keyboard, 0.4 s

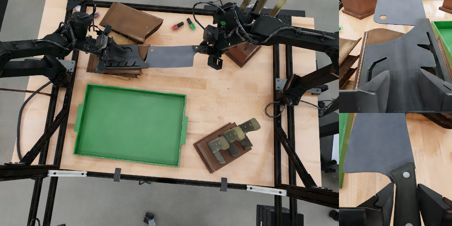R 126 806 408, -62 78 11, 15 -2 99, 22. L -174 870 409, 90 42 -11, -12 0 -99, 28. Camera 967, 1 98 20, 100 -1 0

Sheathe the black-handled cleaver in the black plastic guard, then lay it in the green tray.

R> a20 f5 w3 x22 L> x1
